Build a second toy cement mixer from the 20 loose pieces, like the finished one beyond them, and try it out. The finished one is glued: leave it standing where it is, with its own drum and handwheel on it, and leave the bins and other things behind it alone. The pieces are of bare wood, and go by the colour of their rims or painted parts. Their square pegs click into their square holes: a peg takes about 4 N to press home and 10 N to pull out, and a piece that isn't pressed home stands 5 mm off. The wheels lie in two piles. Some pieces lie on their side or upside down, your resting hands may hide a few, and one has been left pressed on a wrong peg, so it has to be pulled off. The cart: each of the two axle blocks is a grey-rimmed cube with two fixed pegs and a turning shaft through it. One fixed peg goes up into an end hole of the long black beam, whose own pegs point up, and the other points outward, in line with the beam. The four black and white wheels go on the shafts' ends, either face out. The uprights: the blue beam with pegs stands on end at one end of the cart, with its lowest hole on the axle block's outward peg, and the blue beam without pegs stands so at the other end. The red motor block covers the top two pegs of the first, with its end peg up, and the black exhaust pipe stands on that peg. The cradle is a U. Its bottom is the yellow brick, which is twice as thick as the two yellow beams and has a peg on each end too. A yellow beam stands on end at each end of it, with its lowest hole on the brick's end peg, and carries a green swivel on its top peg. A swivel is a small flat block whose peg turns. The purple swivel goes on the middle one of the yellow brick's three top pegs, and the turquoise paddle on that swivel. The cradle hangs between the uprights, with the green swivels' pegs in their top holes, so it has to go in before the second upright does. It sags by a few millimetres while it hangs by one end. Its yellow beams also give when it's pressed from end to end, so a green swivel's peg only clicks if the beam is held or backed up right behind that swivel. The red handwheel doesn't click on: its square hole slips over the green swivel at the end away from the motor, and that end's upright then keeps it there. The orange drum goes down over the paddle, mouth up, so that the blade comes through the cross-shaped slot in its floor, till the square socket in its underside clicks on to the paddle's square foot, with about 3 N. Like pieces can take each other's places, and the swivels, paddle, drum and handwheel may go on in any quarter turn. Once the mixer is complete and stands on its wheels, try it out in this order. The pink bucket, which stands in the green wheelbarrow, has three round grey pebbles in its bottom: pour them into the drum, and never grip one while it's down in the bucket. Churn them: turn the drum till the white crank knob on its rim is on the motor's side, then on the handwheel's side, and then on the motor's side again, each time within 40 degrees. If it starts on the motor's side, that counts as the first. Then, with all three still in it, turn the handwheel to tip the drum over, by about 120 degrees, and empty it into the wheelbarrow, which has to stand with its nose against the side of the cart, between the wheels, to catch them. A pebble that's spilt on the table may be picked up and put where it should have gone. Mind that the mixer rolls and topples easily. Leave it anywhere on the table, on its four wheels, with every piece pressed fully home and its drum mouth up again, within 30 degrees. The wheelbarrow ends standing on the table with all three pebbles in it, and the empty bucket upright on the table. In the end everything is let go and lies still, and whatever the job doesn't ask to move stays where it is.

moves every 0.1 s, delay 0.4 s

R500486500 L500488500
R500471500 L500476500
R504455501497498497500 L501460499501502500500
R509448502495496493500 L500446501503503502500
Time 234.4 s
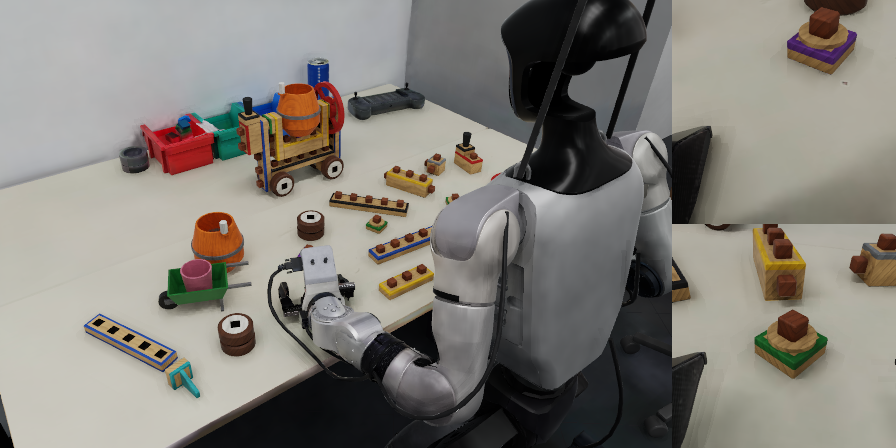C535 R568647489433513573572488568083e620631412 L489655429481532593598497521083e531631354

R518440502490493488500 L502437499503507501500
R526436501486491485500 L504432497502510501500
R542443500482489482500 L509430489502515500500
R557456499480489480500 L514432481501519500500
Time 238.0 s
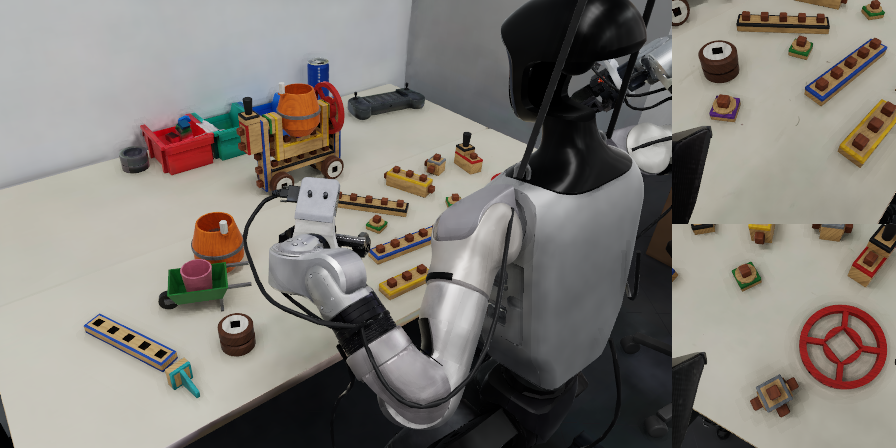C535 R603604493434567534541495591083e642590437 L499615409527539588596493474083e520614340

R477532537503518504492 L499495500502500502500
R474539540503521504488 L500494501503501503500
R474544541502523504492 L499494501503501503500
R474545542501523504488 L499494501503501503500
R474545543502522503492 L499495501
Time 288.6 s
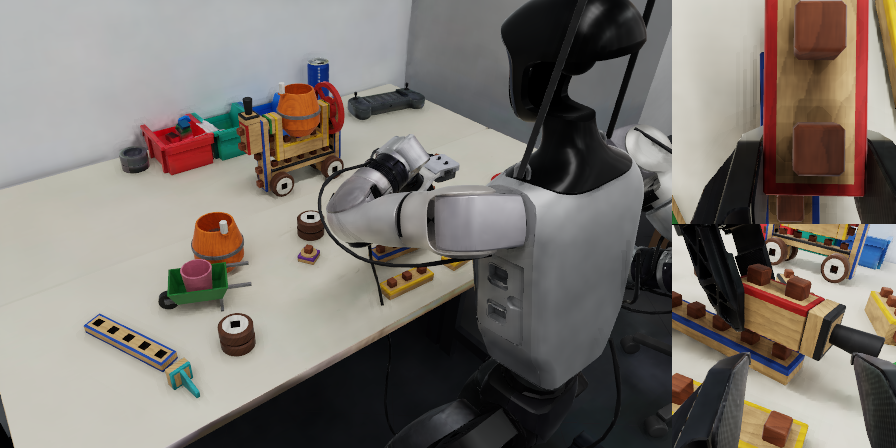C535 R566636458414500552551478584044e627619395 L541644461543588521551496414031e506606410

R504504496 L498498503
R504504496 L499497502
R504504496 L499498502
R504504496 L500498501
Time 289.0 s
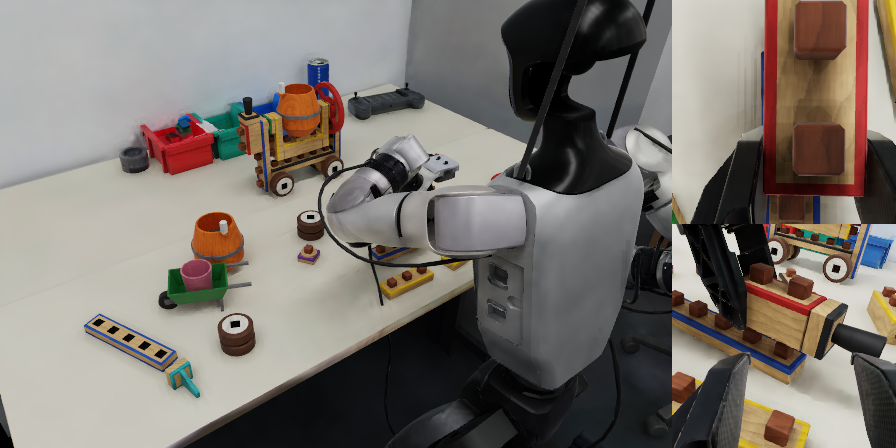C535 R565636458414500551550478584044e627619395 L541645461543588521552496415031e506606410

R503503497 L499498502
R503503497 L499498501
R503503497 L500498501
R502502498 L500498501
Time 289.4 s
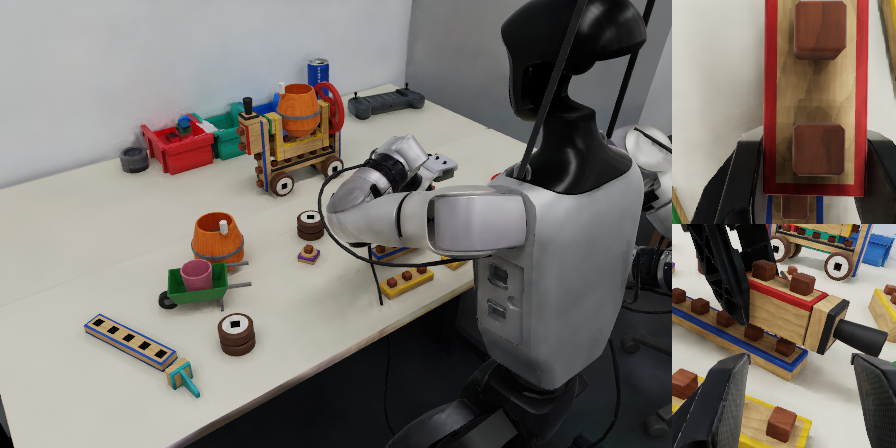C535 R566637457414501551550478584044e627619395 L541645461543588522552496415031e506606410

R502502499 L500498501
R502502498 L500498501
R502502498 L500498501
R502502499 L500498501
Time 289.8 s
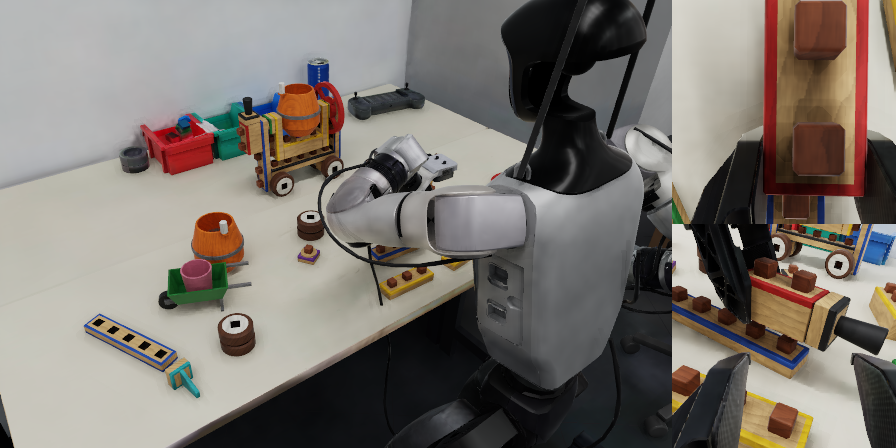C535 R566637457414501551550478584044e627619395 L541644461542588522552496415031e506606410

R501502499 L500498501
R502502499 L500498501
R501502499
R501502499
R502502499
R502502499
R502502499 L497504500499500499490
R502502499 L494509501498499499490
R501502498 L494510501
R501502499 L496510499
L499508498
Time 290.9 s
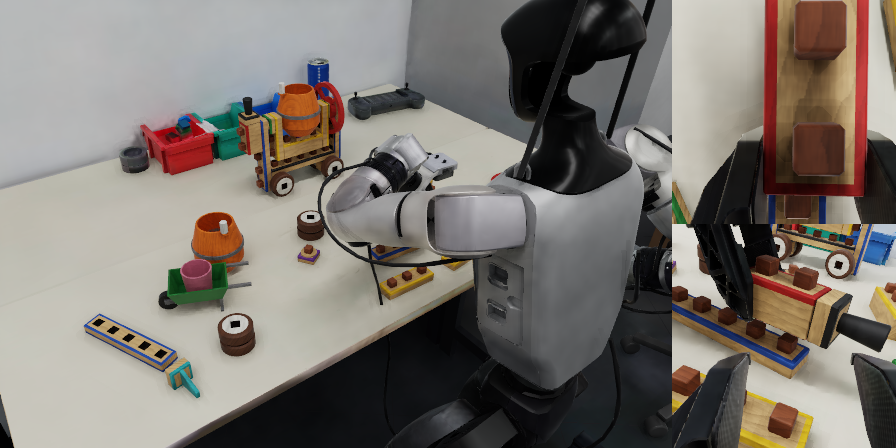C535 R566637457414501551550478584044e627619395 L541644461543588522552496415031e506606410

L499508498
L499509498
L499509498
L499507499
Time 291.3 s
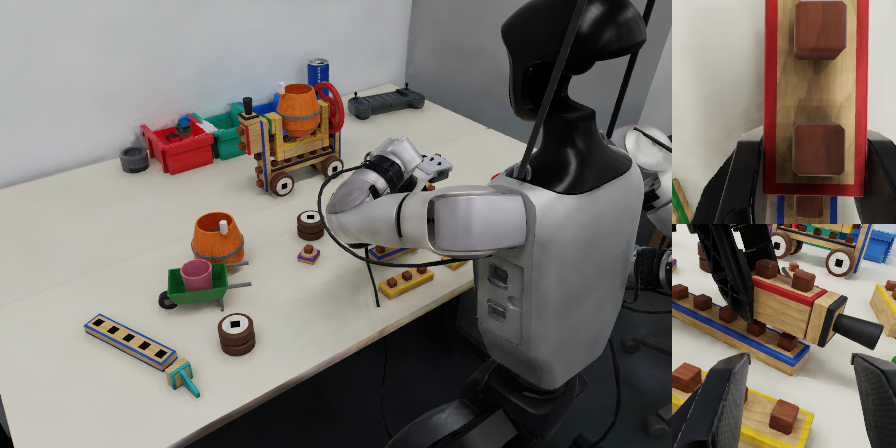C535 R566637457414502551550479584044e627618395 L539646462543587522553495415031e506607410

L499505499
L499504499
L500504499
L500504499
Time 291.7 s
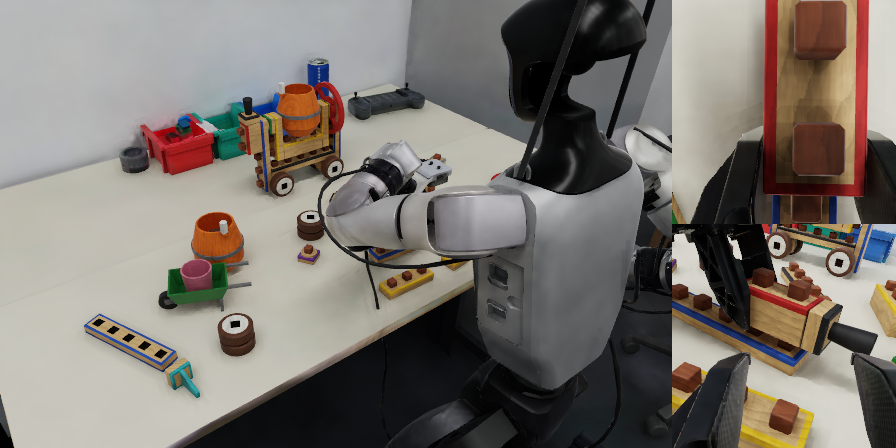C535 R566637457414502551550479584044e627618395 L539648461544587521553494415031e506608409

L500503499
L500503499
L500503499
L500503499
L500503499
L500503499
L500502500
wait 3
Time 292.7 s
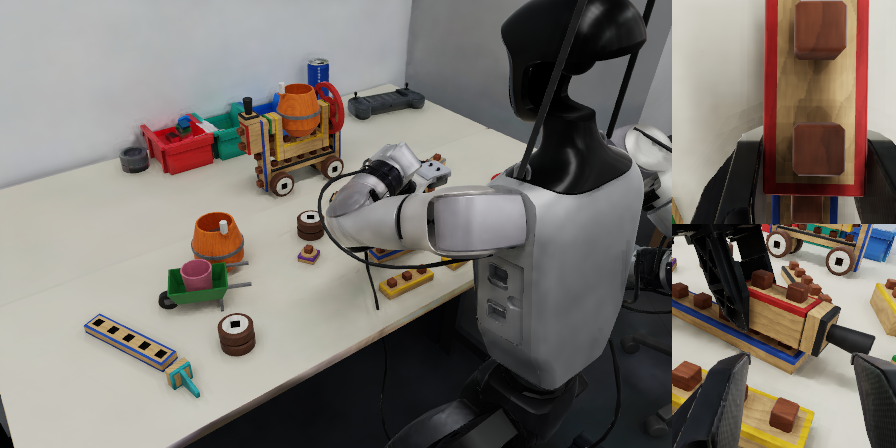C535 R566637457414502551550479584044e627618395 L539649461543588521553494415031e506608409

hold
L500503498499500500490
L500506497
L499509497498499500490
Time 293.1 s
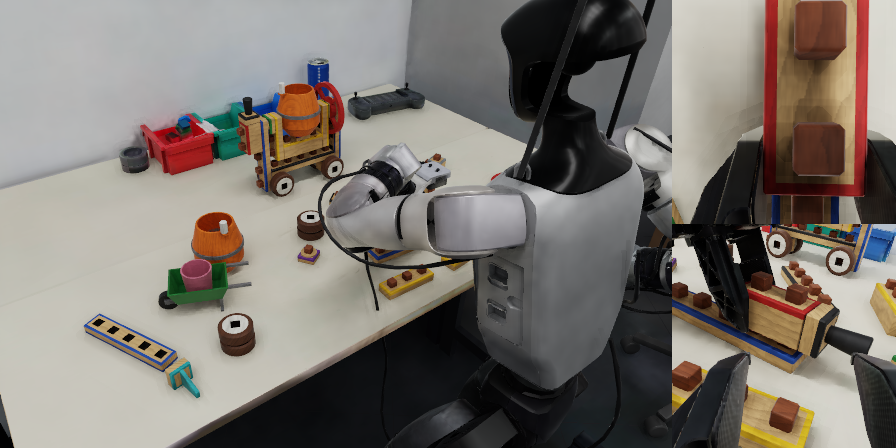C535 R566637457414502551550479584044e627618395 L539649461543588521553494416031e506608409

L499510496
L498512495497499500490
L498514494496499501490
L498513494496499501490
L497511494496498501490
L498510494497498501490
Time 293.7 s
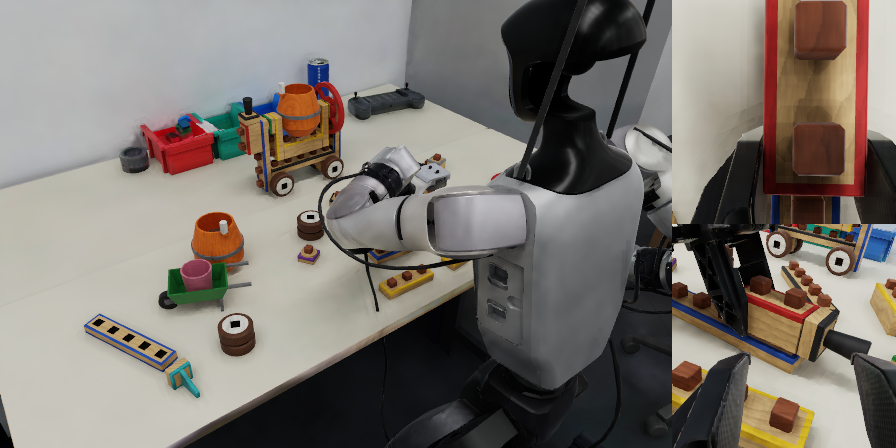C535 R566637457414502551550479584044e627618395 L539650461544587521553494415031e506608409

L498510494497498501490
L498510495497498501490
L498511495497498501490
L497511494497498501490
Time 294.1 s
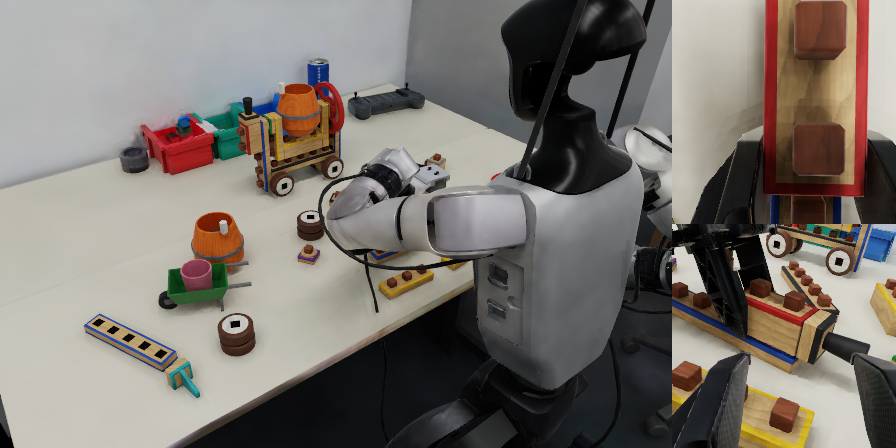C535 R566637457414502551550479584044e627618395 L539650461544587521553494415031e506609409

L498510494497499501490
L497511494496498501490
L495513493496497502490
L494513492496497502490
L493514492495497502490
L492514492495497502490
L493514492495497502490
L494514492495497502490
L494514492495497502490
L494513492495497502490
L494513492495497502490
L494512492495497502490
L494512492495497502490
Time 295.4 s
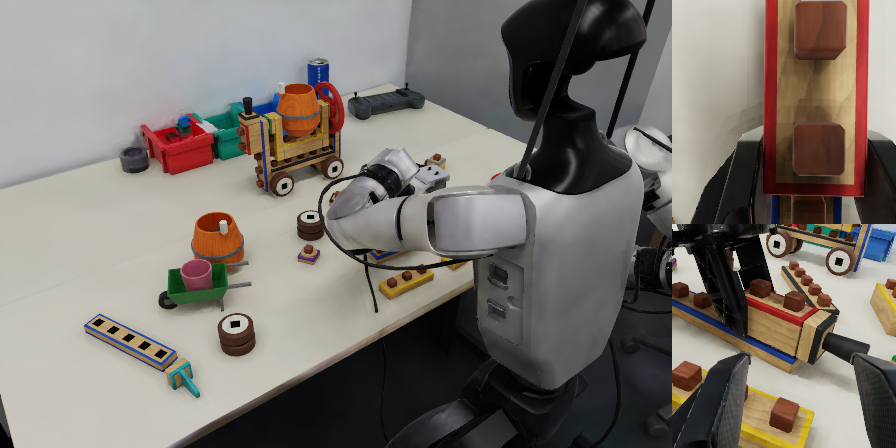C535 R566637457414502551550479584044e627618395 L539651461544587521552494415031e506609409

L496509494497497501490
L498505497498498501490
L500501499500499500490
L502499501500499500490
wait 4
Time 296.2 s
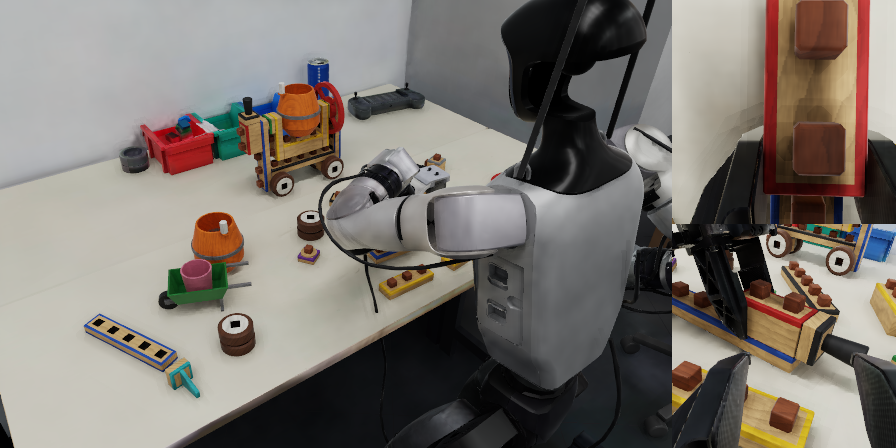C535 R566637457414502551550479584044e627618395 L539651461544588521552494415031e506609409

L498489499
L497476499500498500490
L483471493500491500490
L469472489501484499490
L453477482501476500490
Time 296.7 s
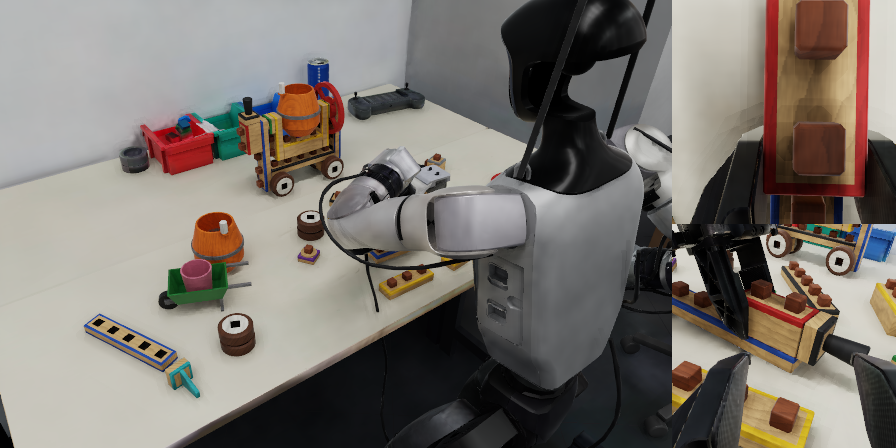C535 R566637457414502551550479584044e627618395 L539650462543588521554494416031e505608409

L447477480501473499490
L442476479501470500490
L441476480502469500490
L441477480502469500490
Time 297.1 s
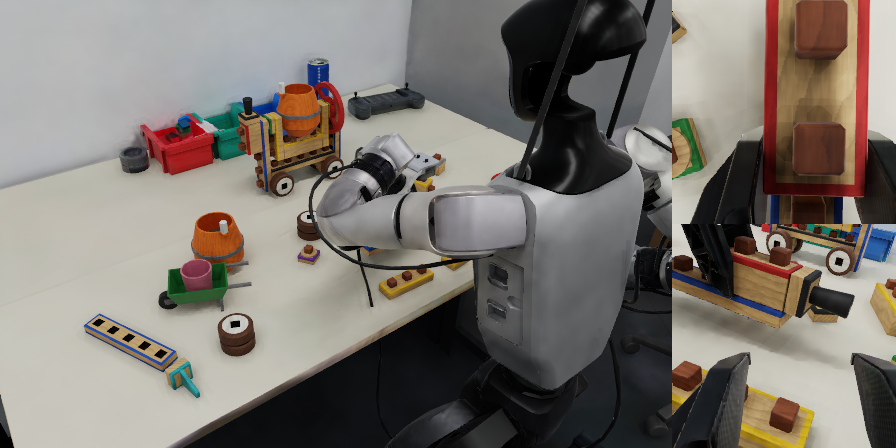C535 R566637457414502551550479584044e627618395 L529642458538588528568495426031e501605404

L439477480502469500490
L438487479502469500490
L437498479501468500490
L442515480501470500490
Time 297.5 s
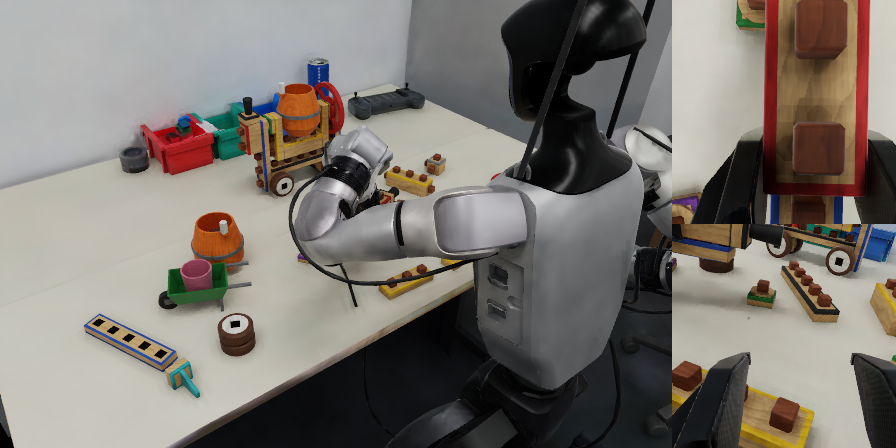C535 R566637457414502551550479584044e627618395 L509635449524589540590495456031e495604394

L445524483502473501490
L454525487502478502490
L463520492503483503490
L477510497502491503490
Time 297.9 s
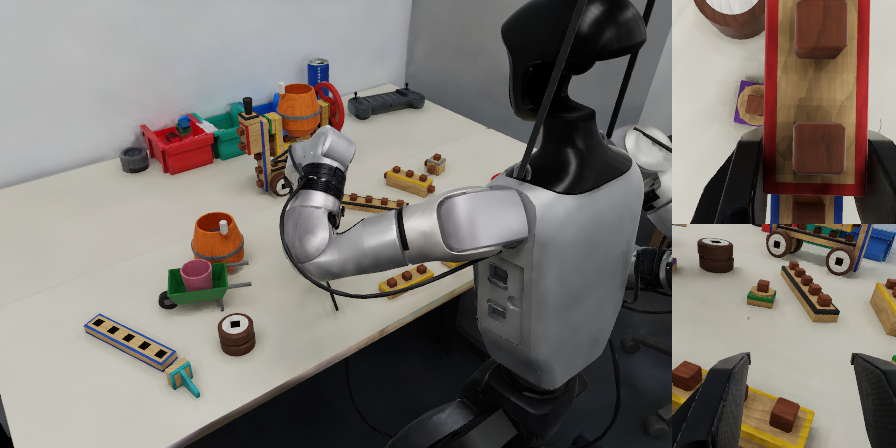C535 R566637457414502551550479584044e627618395 L492635442511589545599494487031e494605386

L487503498502496502490
L494497501
L496497500
L496497500
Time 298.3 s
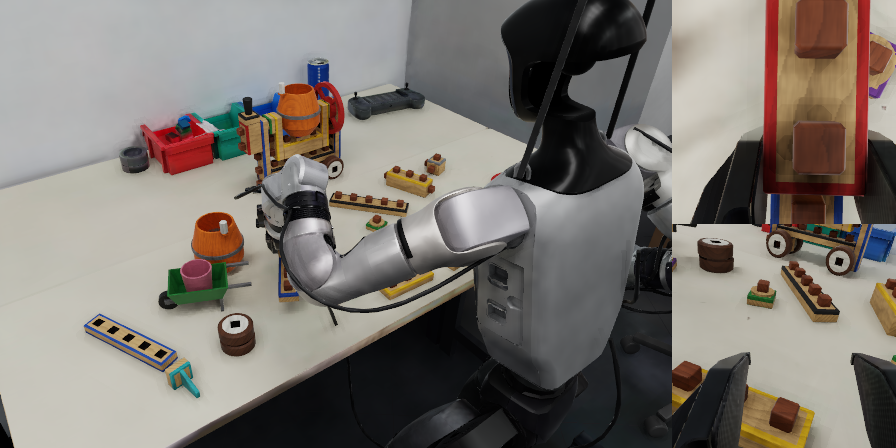C535 R566637457414502551550479584044e627618395 L479644437499589546599494512031e495610382

L497497500
L496497499
L497497499
L497497500
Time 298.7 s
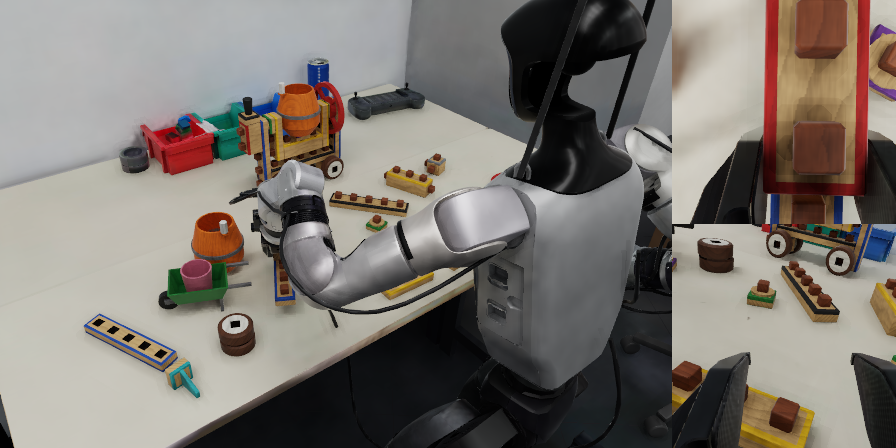C535 R566637457414502551550479584044e627618395 L477645437498588547599495514031e495611381

L497497500
L497497499
L497497499
L497497500
L497497500
L497498499
L497498499
L497497500
L497497500
L497497500
L497497500
L497497500
L497497500
L498498500
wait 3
L499506500
L499513500500500502490
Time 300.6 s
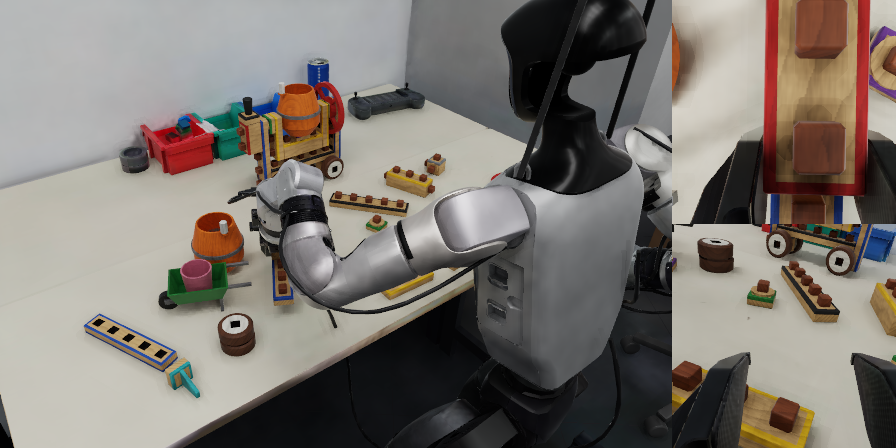C535 R566637457414502551550479584044e627618395 L476644437497588548599495514031e495611381

L500517499
L501517500
L500513500
L500512500
L501509499
L502506500
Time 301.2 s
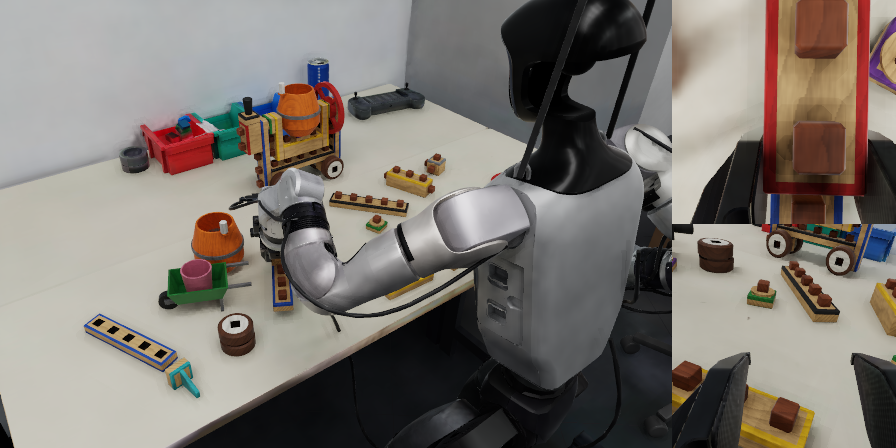C535 R566637457414502551550479584044e627618395 L476648437496588548599497514031e496613380

L502503500
L502503500
L502503499
L501503499
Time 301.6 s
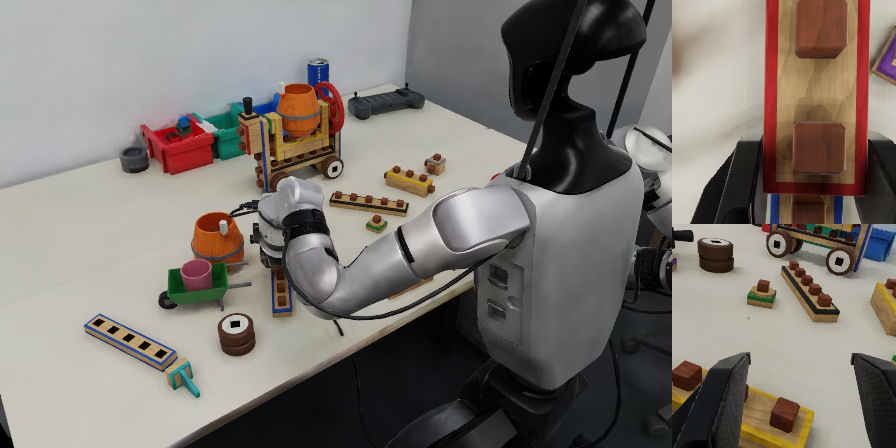C535 R566637457414502551550479584044e627618395 L476650437495588548599497514031e497614380

L501502499
L502502499
L502503499
L502503499
L502503499
L502502499
L502503499
L502502499
L502502499
L502502499
L502502499
L502502500
L501502499
L501502500
L501502500
L501502499
L502502499
L502502499
L502502500
L501502500500500499515
L501502499500500499515
L501502499500500499514
L502502500
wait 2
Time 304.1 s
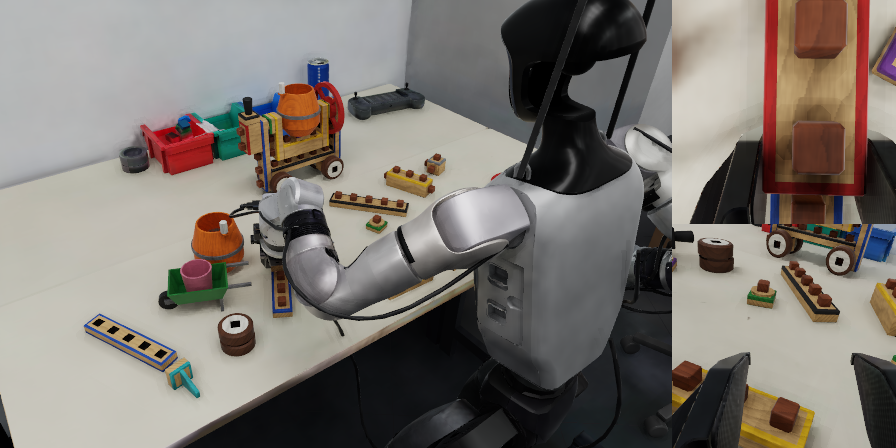C535 R566637457414502551550479584044e627618395 L476651437495588548599498514037e497614380

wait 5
R500500507498499493500 L500491495
R499500515496496486500 L500482490
R499499525493493478500 L504468485
R500498533490493474500 L506460484501502500500
R501498537488493470500 L521460501503510499500
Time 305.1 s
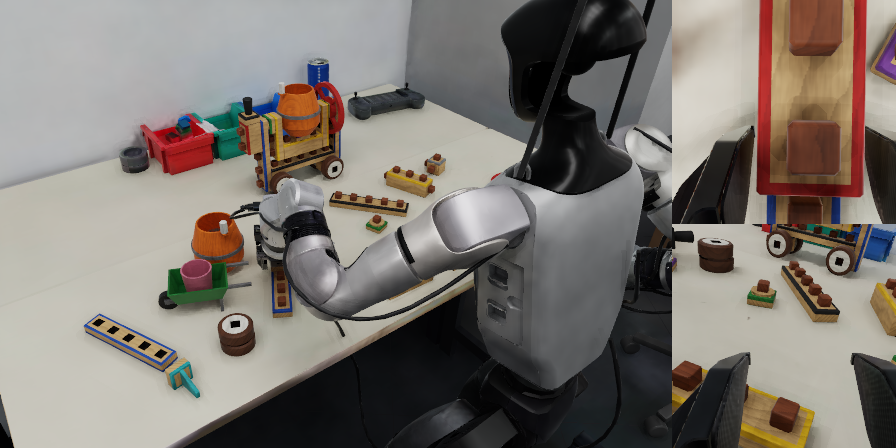C535 R566638457414503551549479584044e628618396 L476651437496588548599497514045e497614379

R502500537487493468500 L533464520506517498500
R505502536487493466500 L546481534508524497500
R507504536486494466500 L551497536507526497500
R509505537485495465500 L554509539508528497500
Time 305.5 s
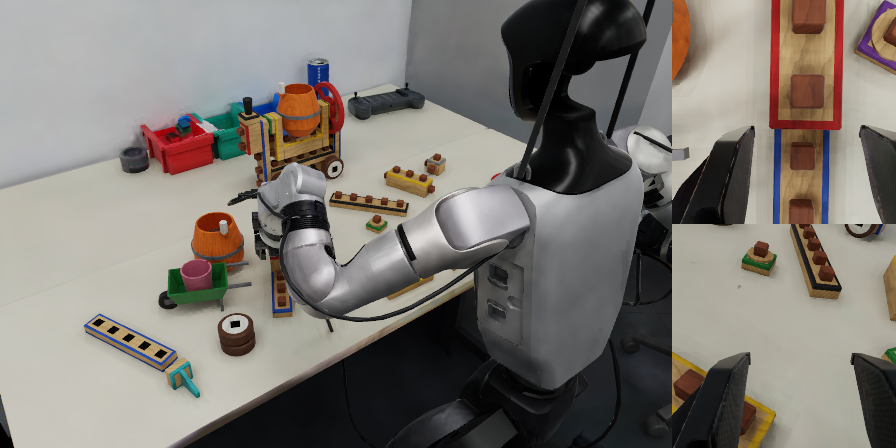C535 R564637466414529541534474590044e633618409 L477641433496587549599498513045e495610377

R510507538484496465500 L552512541509528497500
R510507535484496466500 L549515539509526498500
R510507535485496467500 L545515538509525499500
R511508530488497471500 L539512532507521499500
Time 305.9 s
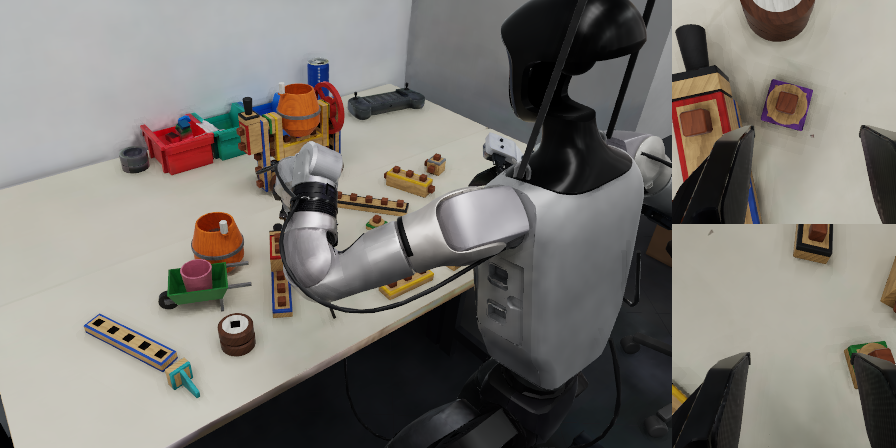C535 R561636480430568523508476597044e629613444 L494635446515581556598494481045e495609383

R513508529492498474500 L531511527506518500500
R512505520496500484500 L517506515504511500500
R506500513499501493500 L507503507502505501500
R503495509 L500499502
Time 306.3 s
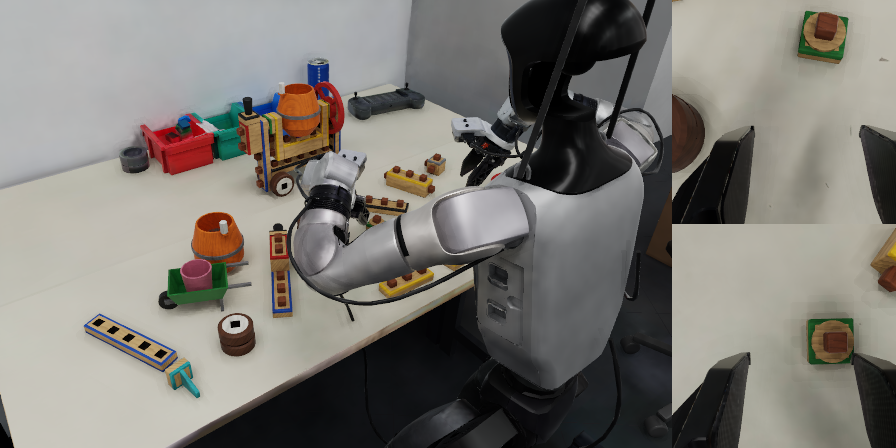C535 R560638491459591504491491599044e617598463 L510640459536574556588494453045e497611389

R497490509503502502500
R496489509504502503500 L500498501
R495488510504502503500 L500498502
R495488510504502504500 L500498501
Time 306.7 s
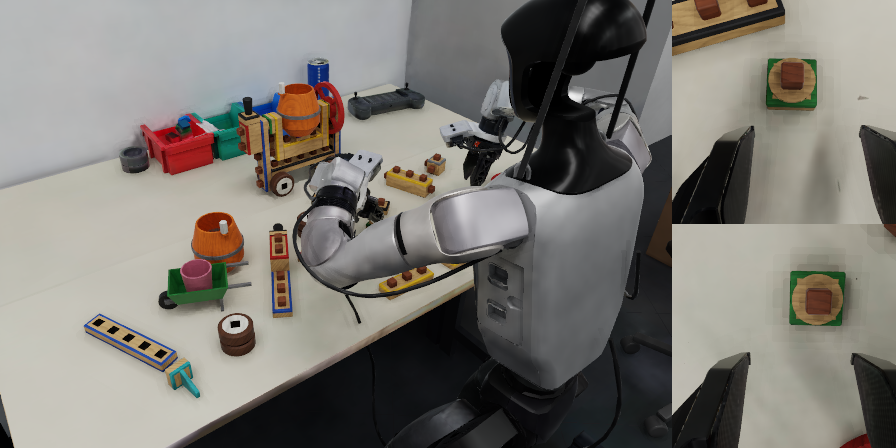C535 R564642493475597498489500599044e610594467 L514642463541573555583495445045e498612393

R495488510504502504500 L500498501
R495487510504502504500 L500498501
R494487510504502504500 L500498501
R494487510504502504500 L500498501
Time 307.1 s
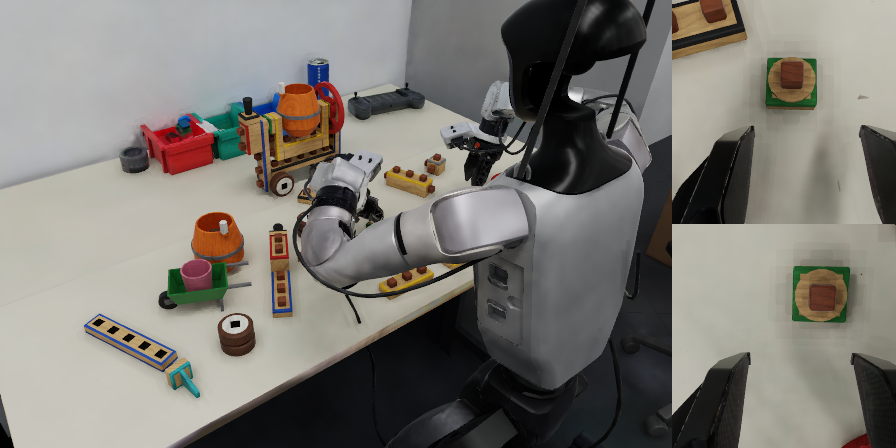C535 R564643493475597497489500599044e610594467 L514642463541573555583495445045e498612393

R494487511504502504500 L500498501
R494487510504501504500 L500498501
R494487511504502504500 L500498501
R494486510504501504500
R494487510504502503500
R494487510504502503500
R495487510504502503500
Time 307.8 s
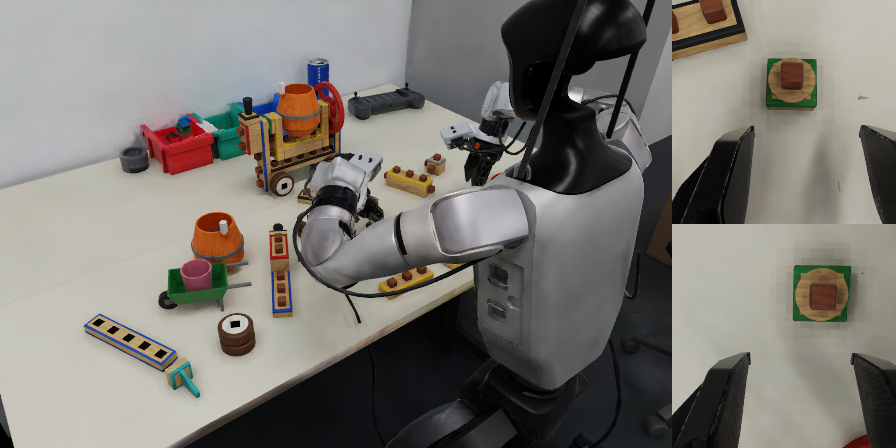C535 R564643493476597497489500599044e610594467 L514642463541573555583495445045e498612393

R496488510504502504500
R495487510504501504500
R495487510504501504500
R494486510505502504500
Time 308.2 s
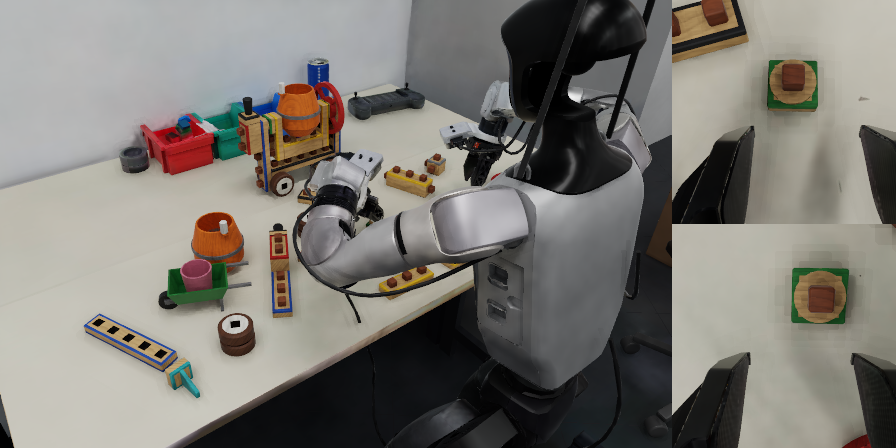C535 R564643493476597497489500599044e610594467 L514642463541573555583495445045e498612393

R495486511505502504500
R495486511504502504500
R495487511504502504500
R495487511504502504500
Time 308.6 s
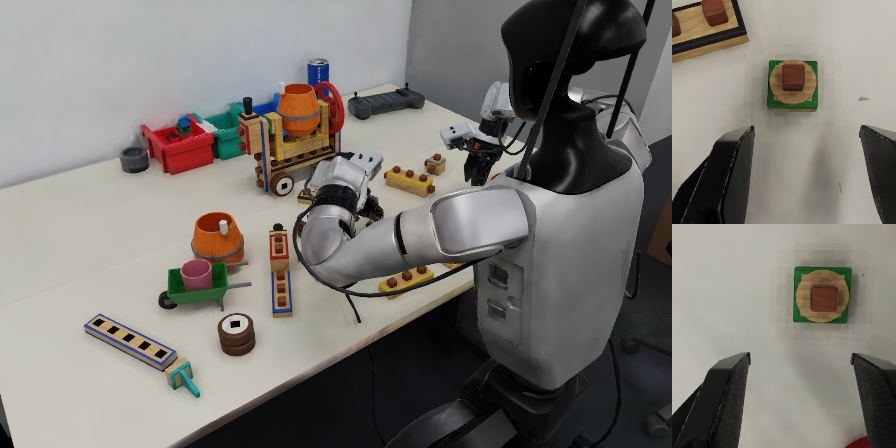C535 R564643493476597497489501599044e610594467 L514642463541573555583495445045e498612393

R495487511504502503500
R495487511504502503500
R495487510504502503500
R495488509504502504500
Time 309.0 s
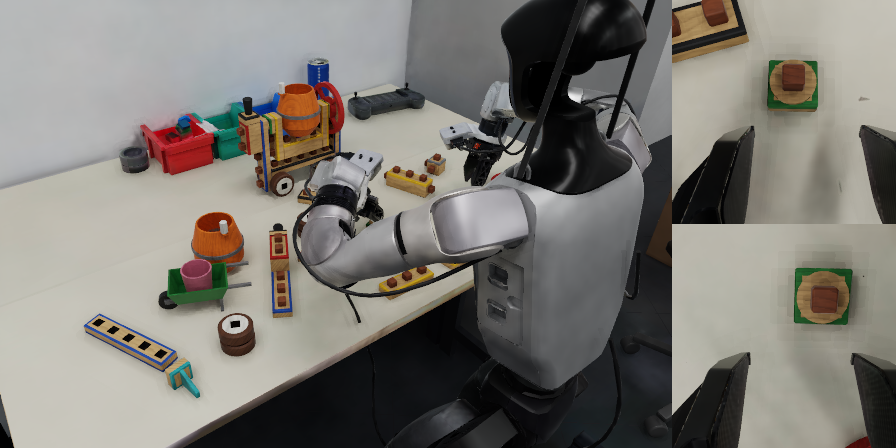C535 R564643493475597497489500599044e610594467 L514642463541573555583495445045e498612393

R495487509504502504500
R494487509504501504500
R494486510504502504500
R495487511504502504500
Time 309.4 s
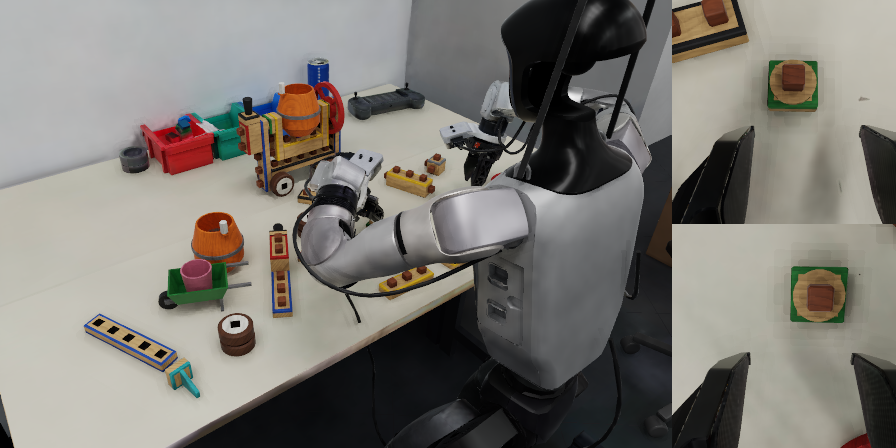C535 R564643493476597497489500599044e610594467 L514642463541573555583495445045e498612393

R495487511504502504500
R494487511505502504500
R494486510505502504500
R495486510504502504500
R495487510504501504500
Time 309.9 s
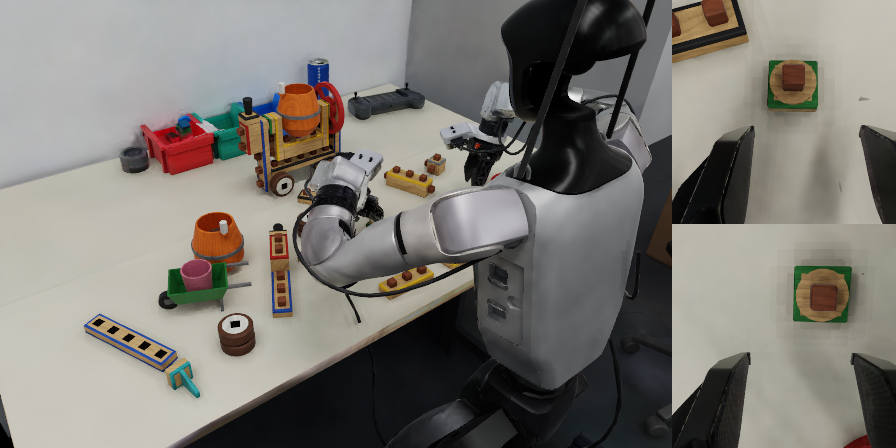C535 R564643493476597497489501599044e610594467 L514642463541573555583495445045e498612393

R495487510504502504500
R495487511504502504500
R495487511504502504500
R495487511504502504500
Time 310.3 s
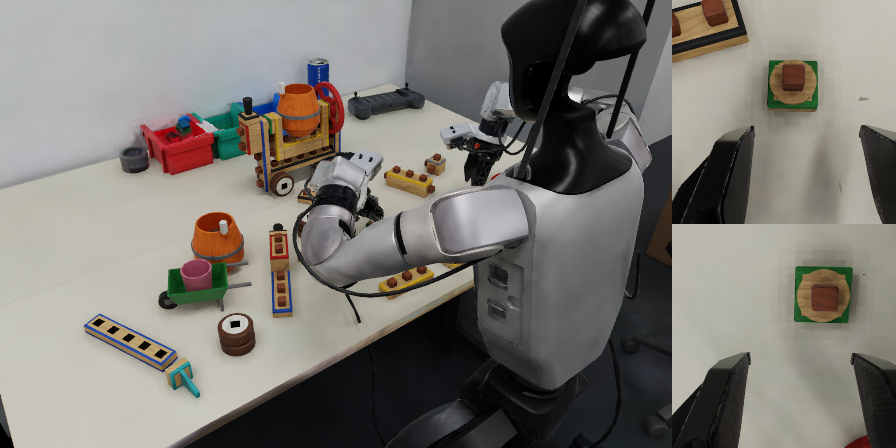C535 R564643493476597497489500599044e610594467 L514642463541573555583495445045e498612393

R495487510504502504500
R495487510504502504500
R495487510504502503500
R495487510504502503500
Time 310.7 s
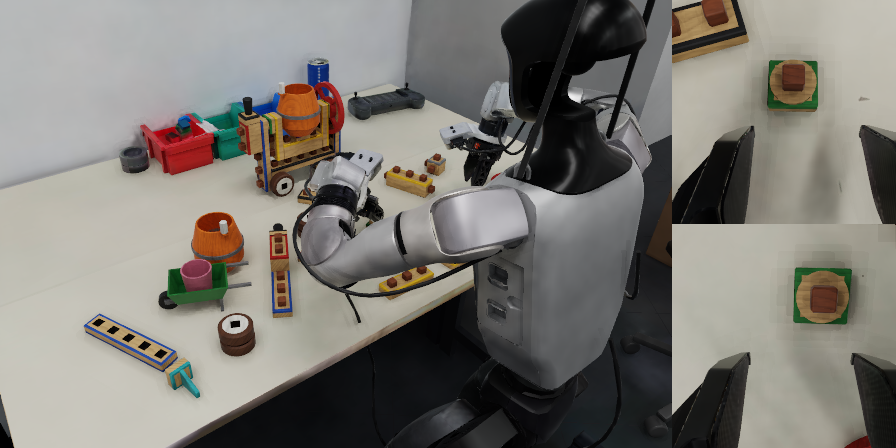C535 R564643493476597497489500599044e610594467 L514642463541573555583495445045e498612393

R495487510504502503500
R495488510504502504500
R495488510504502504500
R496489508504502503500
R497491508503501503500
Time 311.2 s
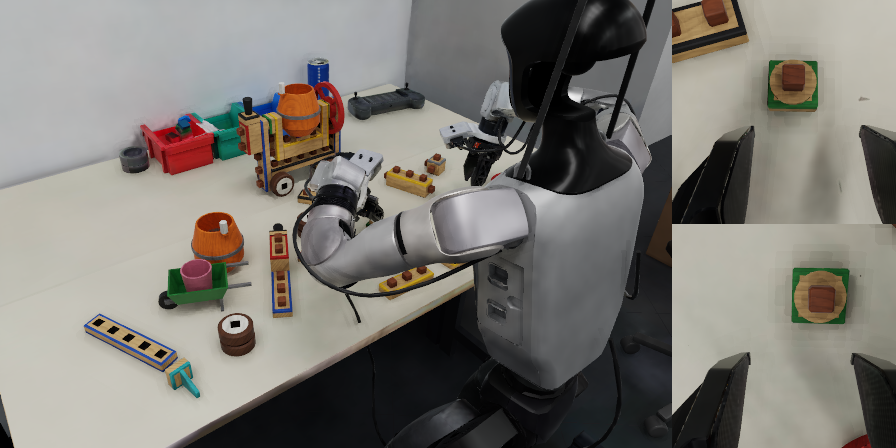C535 R564643493476597497489500599044e610594467 L514642463541573555583495445045e498612393

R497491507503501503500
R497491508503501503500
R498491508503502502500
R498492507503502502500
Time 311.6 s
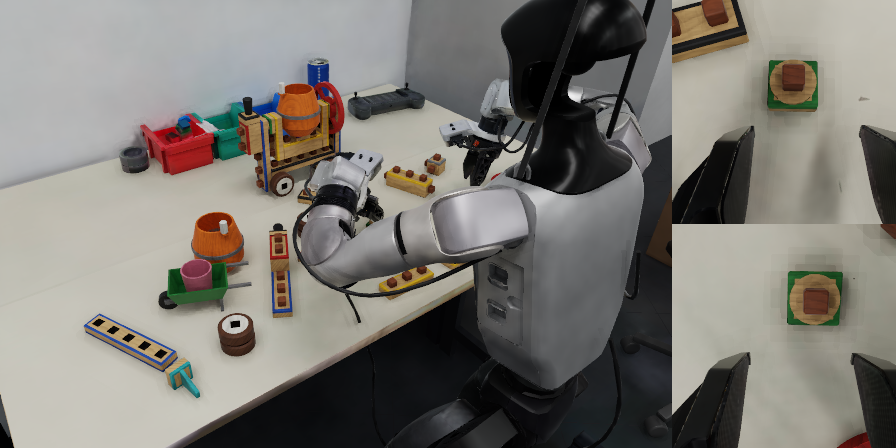C535 R563642494475597498490499599044e610594467 L514642463541573555583495445045e498612393

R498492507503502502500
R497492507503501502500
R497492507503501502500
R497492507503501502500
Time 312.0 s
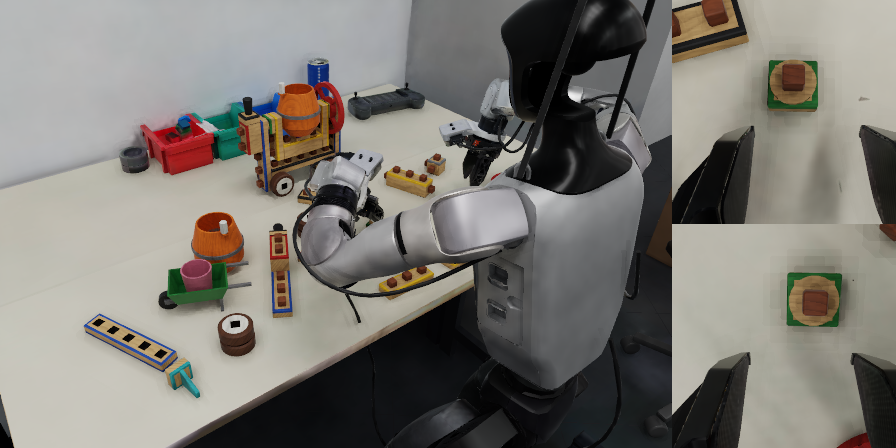C535 R563642494474597498489499599044e610594467 L514642463541573555583495445045e498612393

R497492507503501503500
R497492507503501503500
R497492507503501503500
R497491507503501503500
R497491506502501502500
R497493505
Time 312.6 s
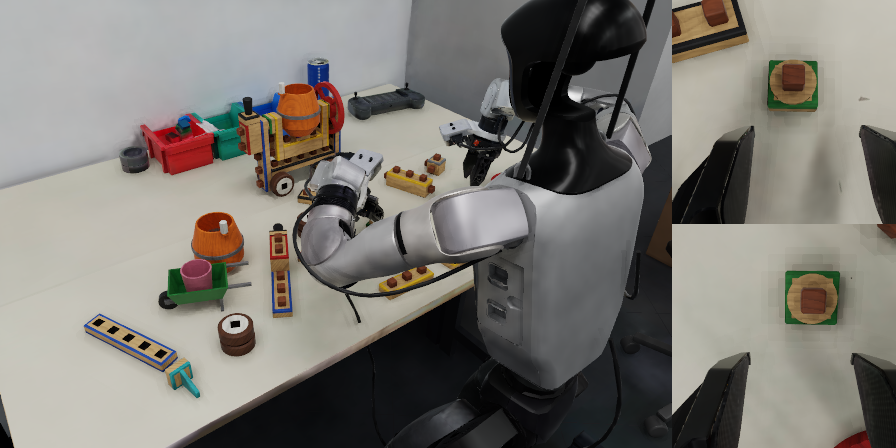C535 R563642494475597498490499599044e610594467 L514642463541573555583495445045e498612393

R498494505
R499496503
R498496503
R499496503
